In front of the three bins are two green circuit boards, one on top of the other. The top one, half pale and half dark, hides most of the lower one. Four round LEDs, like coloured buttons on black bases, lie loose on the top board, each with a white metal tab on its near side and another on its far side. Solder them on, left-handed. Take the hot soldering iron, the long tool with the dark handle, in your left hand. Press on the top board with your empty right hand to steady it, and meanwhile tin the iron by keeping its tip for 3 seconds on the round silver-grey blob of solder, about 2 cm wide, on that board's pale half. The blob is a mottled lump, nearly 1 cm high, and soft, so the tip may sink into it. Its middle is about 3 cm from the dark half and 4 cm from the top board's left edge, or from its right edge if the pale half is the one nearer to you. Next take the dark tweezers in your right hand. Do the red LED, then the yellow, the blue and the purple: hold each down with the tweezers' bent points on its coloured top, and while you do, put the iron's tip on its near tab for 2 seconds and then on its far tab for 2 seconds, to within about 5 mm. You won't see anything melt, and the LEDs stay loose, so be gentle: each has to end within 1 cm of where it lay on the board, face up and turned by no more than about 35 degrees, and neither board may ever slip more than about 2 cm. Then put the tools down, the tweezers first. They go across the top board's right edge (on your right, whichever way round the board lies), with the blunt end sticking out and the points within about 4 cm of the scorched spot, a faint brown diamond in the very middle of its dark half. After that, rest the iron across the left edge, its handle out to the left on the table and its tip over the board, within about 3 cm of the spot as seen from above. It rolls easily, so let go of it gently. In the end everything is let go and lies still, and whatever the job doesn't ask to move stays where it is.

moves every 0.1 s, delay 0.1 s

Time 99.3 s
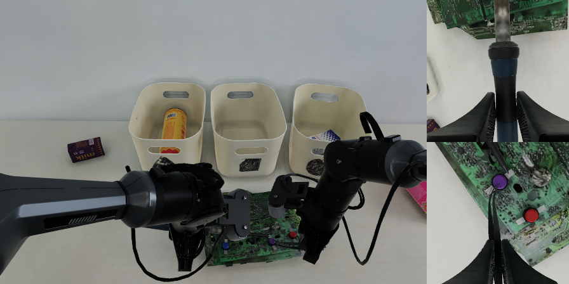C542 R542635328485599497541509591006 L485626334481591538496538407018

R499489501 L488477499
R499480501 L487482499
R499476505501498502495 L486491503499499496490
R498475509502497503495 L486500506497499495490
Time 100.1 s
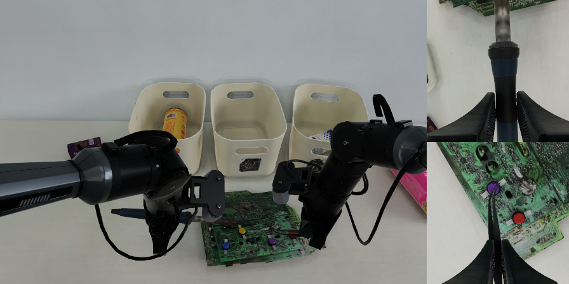C542 R542630333479598496531510595006 L475624339491595529500529404018

R491505538506481515495 L487526528489502480490
R489505541507480516495 L488527529489502479490
R491501529506486511495 L495516521493501485490
R491501528506487511495 L497513522494501485490
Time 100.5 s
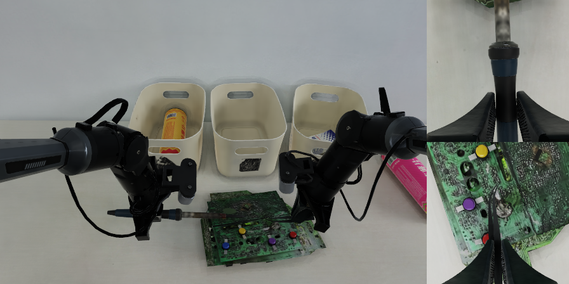C542 R540633344465594496510508599006 L470634347510599514502513401018

R491501530505486511495 L497514524494500484490
R490502532505485512495 L496516524493500483490
R490502529504485512495 L495515520492500484490
R493499517503490508495 L498507512495500489490
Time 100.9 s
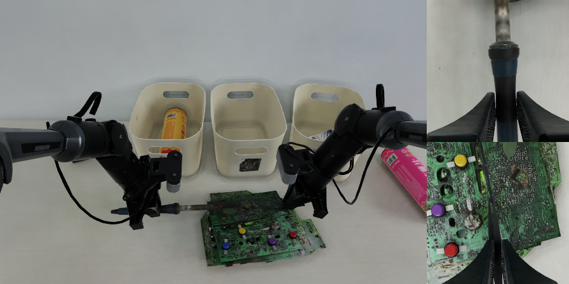C542 R538636354456589494495504600006 L468641354525597506503506400018

R495499511502493506495 L501504508497501493490
R495501508502495505495 L501502506498500495490
R496504507501496504495 L502502505499500496490
R497505504501498503495 L502502503499499497490
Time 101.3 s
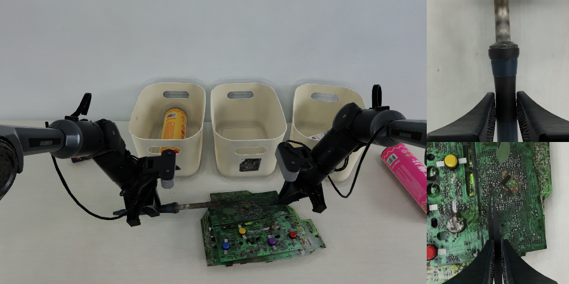C542 R537638356452587493488502599006 L468643355530595502502502400018

R498505503 L501501503500499497490
R498505503 L501501504500498497490
R499505503 L501500504
R500506503 L501500504
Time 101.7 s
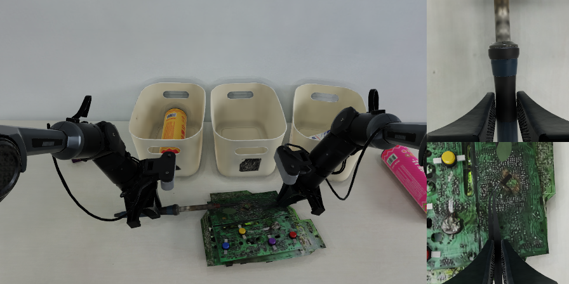C542 R537641356451587492487502599006 L468645355531595501502501400018

R499506503 L500499504
R499505503 L500499504
R500503503 L500498503
R500502503 L500498503
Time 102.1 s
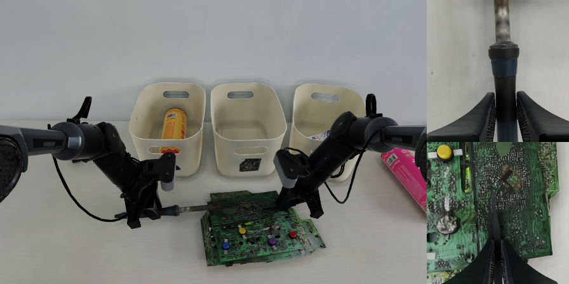C542 R537643356451587492487502599006 L468645355531595501502500400018

R499501503 L500498503
R499499503 L500498503
R500498502 L500498503
R499498502 L500499502
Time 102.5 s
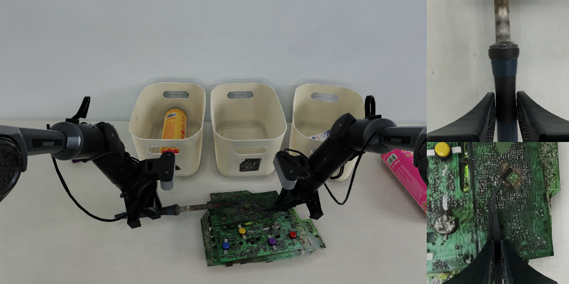C542 R537644356451587492487502599006 L468645355532595501503500400018

R499498502
R500498503
R500498502
R500498501
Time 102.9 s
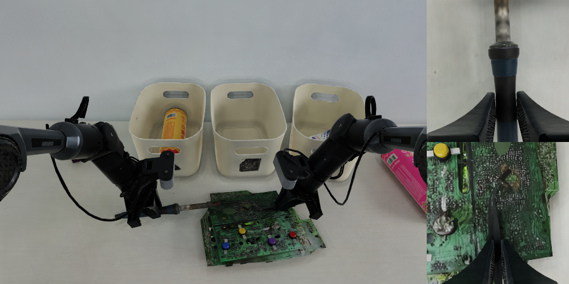C542 R537644357451587493488501599006 L468645356532595502504501400018

hold
hold
R500499501500500500515 L502500501
R500499501500500500515 L503501501
R501489501500500500512 L506503501
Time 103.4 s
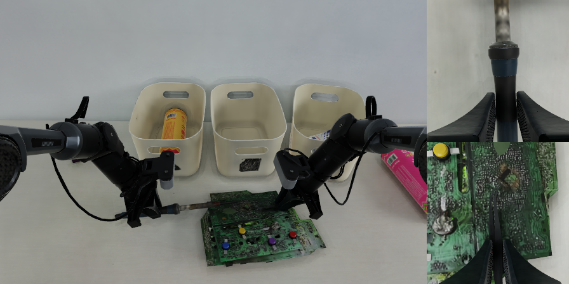C542 R537644357451587493488501599019 L468645356532595502504501400018

R503479501 L508504502
R508470500500502500500 L510505503
R513466498500504500500 L511506502
R522467496499511499507 L509506502
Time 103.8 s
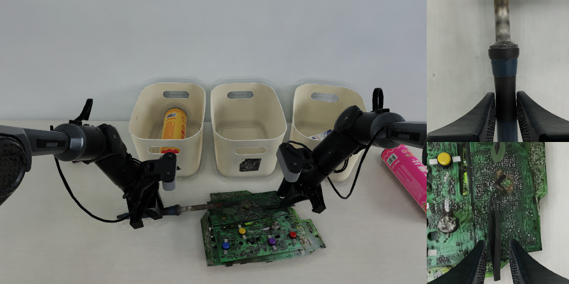C542 R539636358450586496490499599021 L470647356532595502503501400018

R526471494498515499507 L507506501
R523480493497514499500 L505504501
R520485493497512499500 L505503501
R518488493497510499500 L504502500
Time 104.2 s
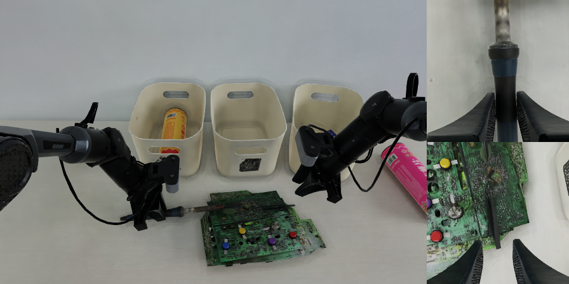C542 R546627357450586504506499600027 L470649356532595502504501400018

R516489494498509499500 L504502500
R514491495498507499500 L504502500
R512493495498506499500 L504502499
R509496495498504499500 L504501499
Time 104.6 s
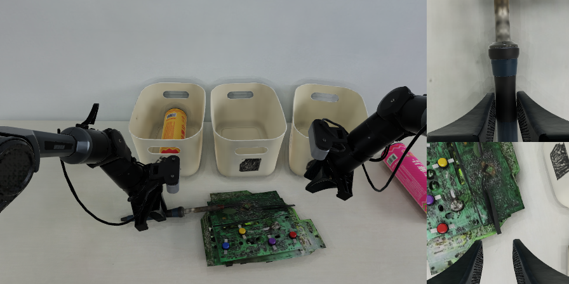C542 R550624357450586508514499599027 L470649357532595502504501400018

R508496495498504499505 L504501499
R507496495498504500505 L503501499
R508496495498504500500 L503501499
R508496495498504499500 L503501499
